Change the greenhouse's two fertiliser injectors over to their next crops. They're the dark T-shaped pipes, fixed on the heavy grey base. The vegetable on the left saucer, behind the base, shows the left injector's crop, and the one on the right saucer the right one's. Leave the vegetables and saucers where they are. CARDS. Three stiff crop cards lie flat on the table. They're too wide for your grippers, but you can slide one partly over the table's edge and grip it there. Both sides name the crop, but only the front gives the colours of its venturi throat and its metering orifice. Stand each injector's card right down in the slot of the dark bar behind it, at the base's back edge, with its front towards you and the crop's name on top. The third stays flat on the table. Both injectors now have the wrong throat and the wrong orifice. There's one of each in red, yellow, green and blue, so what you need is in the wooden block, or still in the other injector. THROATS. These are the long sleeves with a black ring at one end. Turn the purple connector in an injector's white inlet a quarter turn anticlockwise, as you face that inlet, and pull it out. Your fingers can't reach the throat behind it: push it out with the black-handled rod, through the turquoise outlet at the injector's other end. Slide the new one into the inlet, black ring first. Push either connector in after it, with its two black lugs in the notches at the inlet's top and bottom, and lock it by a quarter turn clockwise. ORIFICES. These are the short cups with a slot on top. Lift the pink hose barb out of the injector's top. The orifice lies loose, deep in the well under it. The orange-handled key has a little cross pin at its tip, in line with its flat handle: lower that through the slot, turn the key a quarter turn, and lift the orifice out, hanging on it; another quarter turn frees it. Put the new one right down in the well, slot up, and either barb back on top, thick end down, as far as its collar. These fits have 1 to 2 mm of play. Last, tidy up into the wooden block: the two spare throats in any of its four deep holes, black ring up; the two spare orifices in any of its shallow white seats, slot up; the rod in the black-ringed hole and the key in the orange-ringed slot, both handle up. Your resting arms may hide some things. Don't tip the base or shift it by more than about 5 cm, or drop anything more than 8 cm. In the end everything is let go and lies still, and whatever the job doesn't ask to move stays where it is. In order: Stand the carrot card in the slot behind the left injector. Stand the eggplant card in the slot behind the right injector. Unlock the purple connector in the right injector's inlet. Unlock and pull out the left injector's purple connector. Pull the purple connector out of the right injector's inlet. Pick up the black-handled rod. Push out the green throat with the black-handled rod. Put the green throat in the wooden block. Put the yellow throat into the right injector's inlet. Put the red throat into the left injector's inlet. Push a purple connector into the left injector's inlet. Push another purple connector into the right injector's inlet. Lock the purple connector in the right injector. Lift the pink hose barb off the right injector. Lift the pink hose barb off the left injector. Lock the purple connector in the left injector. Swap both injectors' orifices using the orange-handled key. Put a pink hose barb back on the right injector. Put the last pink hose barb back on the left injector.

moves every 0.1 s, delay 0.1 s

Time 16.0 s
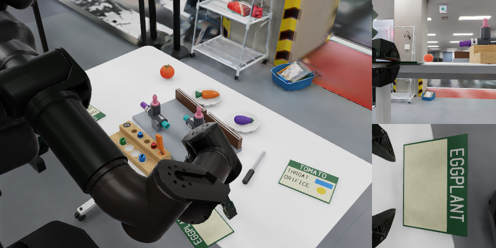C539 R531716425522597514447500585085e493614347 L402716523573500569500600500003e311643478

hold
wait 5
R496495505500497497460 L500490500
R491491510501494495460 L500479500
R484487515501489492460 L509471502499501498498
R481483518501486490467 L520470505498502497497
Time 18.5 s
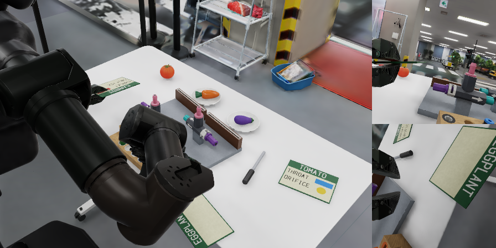C539 R510695446546580538415528545026e492614346 L436683532580506560510597477003e310639493

R489491511501494496500 L520478507498501496497
R490491512501493495500 L519477507498501495498
R487488514501490493500 L524476508497502496498
R483486516501489493500 L529469510497502495498
R481484519501487491500 L526472509498501495497e513510501
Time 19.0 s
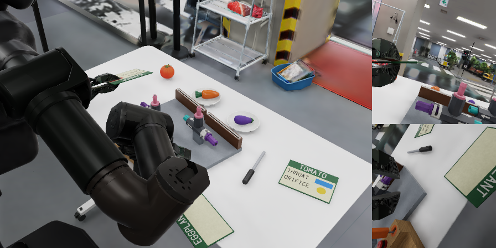C539 R503690452548575546413537531026e492617348 L448673535582506556514594469003e315642496

R479481523502485489500 L522475508498501495498e513510499
R485487516502491493500 L513484504499501496497
R485487515501491494500 L504490503
R481483519501486490500 L501495501
R485487516502490494500 L500496501
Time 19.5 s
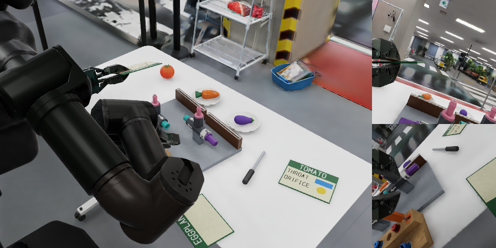C539 R495682461549566557415551513026e492622353 L455667537584505554517592466003e319645497

R484488515501491494500 L500496501
R482483520501487490500 L500496501
R484487516502490494500 L500497501
R485487515501490493500 L500498501
R481483519501487490500e512500523
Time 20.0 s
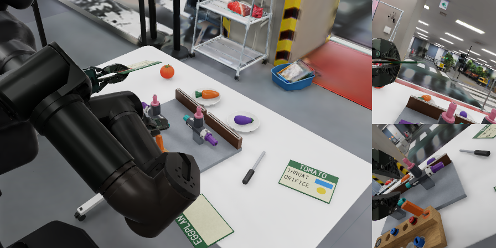C539 R487675469545558568423564497026e494626360 L455666538584503555518593467003e319645497

R485486516502491494500e512496519
R488485515501490492500
R482482519501486489500
R485486516501490494500
R485487515501490493500e514491524
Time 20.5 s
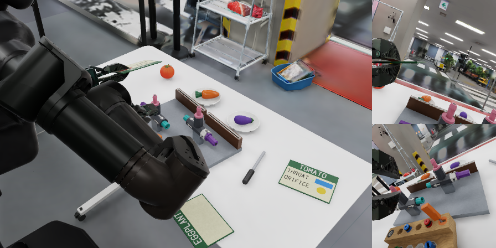C539 R479668476539551577434573485026e498625369 L455666538584503555518593467003e319645497

R481483520501486490500e518486533
R487486515501490493500
R487486516502490492500
R481485520501486489500
R479482525502484488500e519469544
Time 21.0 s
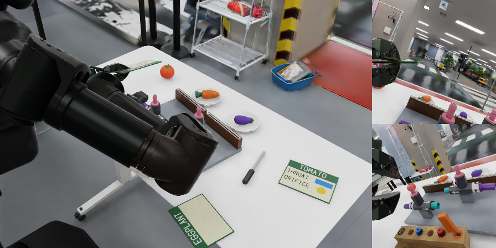C539 R471662484530545584449582475026e504620381 L455666538584503555518593467003e319645497

R480482526502484488500e519460546
R484484527501484486500
R483486527502483487500
R485490528502483487500e507447539
R489494528501484486500
